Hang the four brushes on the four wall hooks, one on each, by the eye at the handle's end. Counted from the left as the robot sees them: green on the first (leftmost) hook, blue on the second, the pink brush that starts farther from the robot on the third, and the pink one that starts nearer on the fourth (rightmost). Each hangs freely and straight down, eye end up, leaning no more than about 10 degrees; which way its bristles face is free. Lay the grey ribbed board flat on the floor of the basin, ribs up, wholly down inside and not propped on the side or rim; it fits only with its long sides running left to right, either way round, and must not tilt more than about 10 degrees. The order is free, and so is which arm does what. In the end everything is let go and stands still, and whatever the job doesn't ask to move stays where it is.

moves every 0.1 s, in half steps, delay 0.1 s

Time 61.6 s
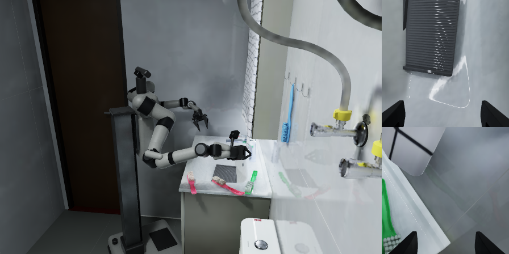C520 R570657578576539552565460435041e449660579 L522673715529583453408538512054e418640759

R497596577476474521500 L500494500
R508590578477476524500 L500492500
R517584578478478527500 L500492500
R529578575476480530500 L500492500
R540566572474484529500 L500492500
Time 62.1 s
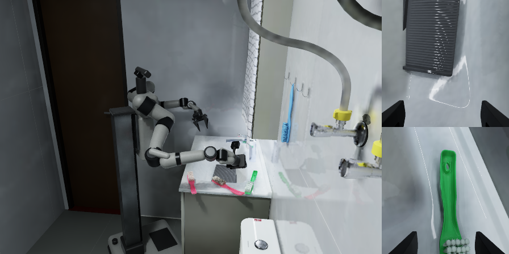C520 R570684599551564558586469458041e454655575 L522673715529583453408538512054e418640759

R541540552476490526500 L500492500
R535518538478492521500 L500494500
R528500516485498512500 L500494500
R517496511489498508500 L500492500
R512494499494500504500 L500492500
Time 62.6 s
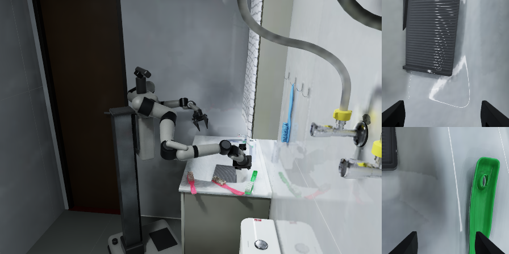C520 R576694611531580551594482470041e471645573 L521673715529583453408538512054e418640759

R504496496e504496504 L500494500
R504494493e497502505 L500494500
R502494496 L500492500
R502492496 L500492500
R502494496 L500494500
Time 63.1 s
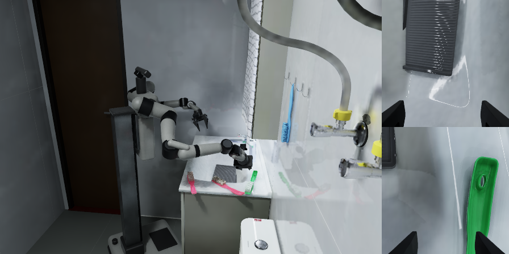C520 R577694611530581550594483470041e473645574 L521673715529583453408538512054e418640759

R499496497 L500492500
R500494500 L500492500
R500494500 L500492500
R501494498 L500494500
R500494500 L500494500
R499492502 L500492500
R499492502 L500492500
R500494500 L500492500
R517508497500506500500 L500494500
R535520497500508500500 L500494500
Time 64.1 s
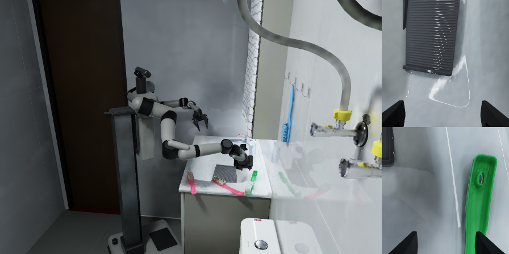C520 R578695611530582549594484470041e474645574 L521673715529583453408538512054e418640759

R548524493499512497500 L500492500
R555512494501512494500 L500492500
R550510498501510494500 L500492500
R542514497500508496500 L500494500
R527516500500504496500 L500492500
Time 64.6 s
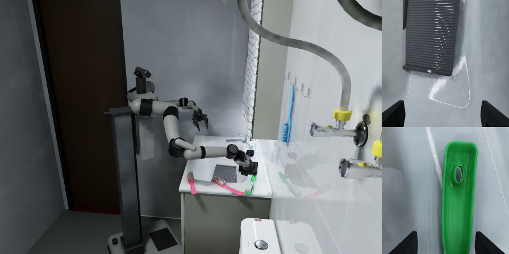C520 R586705610533583546591485462041e481645579 L521673715529583453408538512054e418640759

R515516501 L500492500
R509512500 L500492500
R505508498 L500494500
R505496498500502496460 L500494500
R505490498500502496460 L500492500
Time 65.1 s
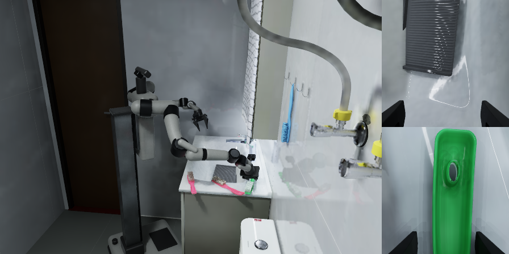C520 R587711610532582546591486462034e484646582 L522673715529583453408538512054e418640759

R512482490499506493473e501494503 L500492500
R512482490498504495476 L500492500
R510484489498504495476 L500494500
R512484490498504495476 L500494500
R512484490498504495490 L500492500
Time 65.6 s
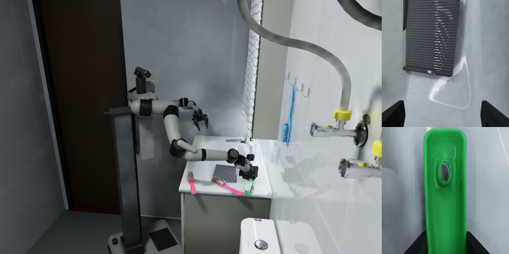C520 R586711611532582547591486462026e483647582 L522673715529583453409538512054e418640759

R512484490498504495490 L500492500
R510484489498504495490 L500492500
R511484492498504495490 L500494500
R511484492 L500494500
R511484492 L500494500
R511484492 L500492500
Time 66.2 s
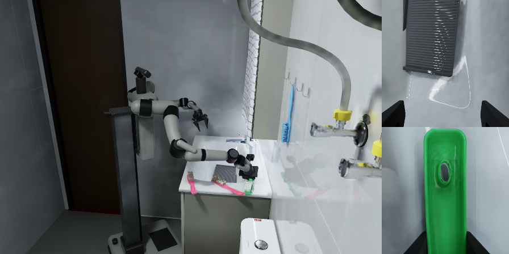C520 R586711611533582547591485462026e482647582 L522673715529583453409538512054e418640759

R511484492 L500492500
R511484492 L500492500
R511484492 L500492500
R511484492 L500494500
R511484492 L500494500
R511484492 L500492500
R504476491 L500492500
R500468491 L500494500
R486452493 L500494500
R468446506 L500492500
R457444501506496501490 L500492500
R449448499508494502490 L500492500
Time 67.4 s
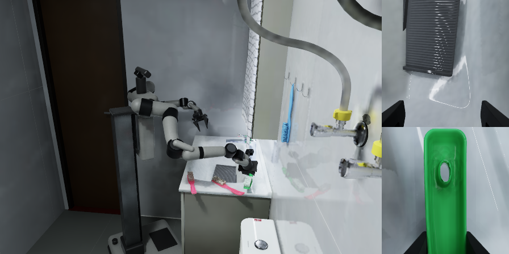C520 R585700609538581545589480460026e477646577 L522673715529583453408538512054e418640759

R449458490514492498490 L500494500
R454466486521486495490 L500494500
R458472468521484484490 L500492500
R458472454520482474490 L500492500
R457462443514484462490 L500492500
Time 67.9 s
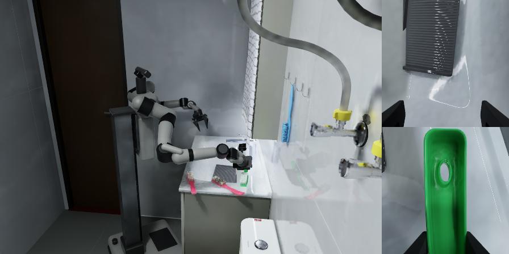C520 R577690605539573556591477466026e466650574 L522673715529583453408538512054e418640759

R456458437509486460490 L500492500
R454458441503490459490 L500492500
R452464440498494459490 L500494500
R453458443494498454490 L500494500
R456456440495502453490 L500492500
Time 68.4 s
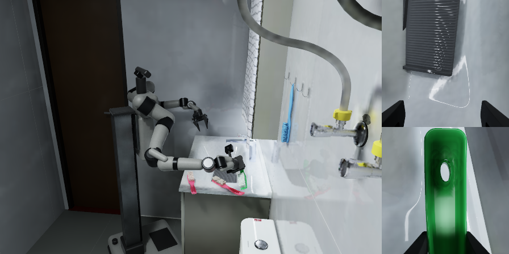C520 R566679589557550565578443475026e451657576 L522673715529583453408538512054e418640759

R456458444494504454490 L500492500
R457458447493508456490e469528538 L500494500
R461452449494514454490e477532546 L500494500
R466450452498518454490 L500492500
R476448454501524458490 L500492500
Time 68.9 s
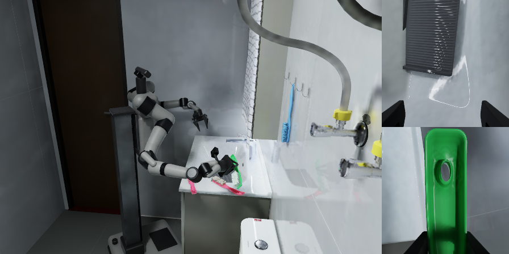C520 R556669575577527558547415476026e442664584 L522673715529583453408538512054e418640759

R482448455503528459490 L500492500
R493450461506530462490 L500494500
R504448466506532465490 L500494500
R515442470508536471490 L500492500
R522444469512540472490 L500492500
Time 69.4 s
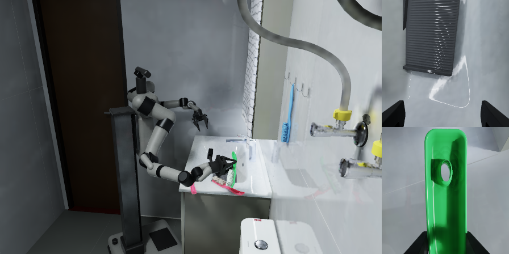C520 R554659564594499534511407466026e443672596 L522673715529583453408538512054e418640759

R528438471510542476490e548520582 L500494500
R532434472511544479490 L500494500
R534418477512544481490 L500492500
R534414481511544483490 L500492500
R528400480512544486490 L500492500
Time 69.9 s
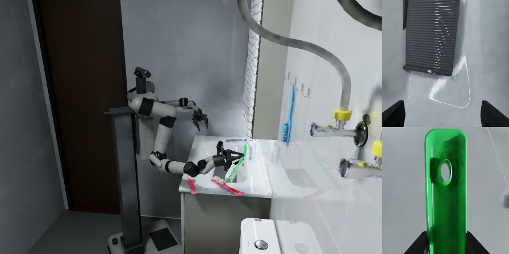C520 R562645556598482496481410460026e454676615 L522673715529583453408538512054e418640759

R527394482514544489490 L500494500
R522384488519540494490 L500494500
R517380493522536496490 L500492500
R512380495528530498490 L500492500
R513382497532526498490 L500492500
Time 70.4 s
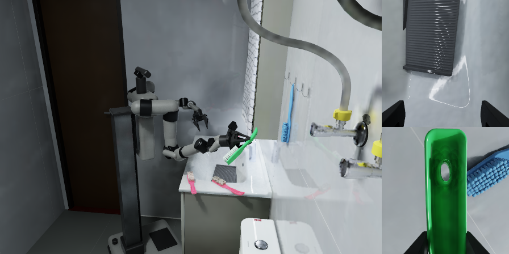C520 R567621551588482457462417458026e473671630 L522673715529583453408538512054e418640759

R516378499538518499490 L500494500
R521374502542510501490 L500494500
R530368502545502500490 L500492500
R538362504545498500490 L500492500
R545366500544494502490 L500492500
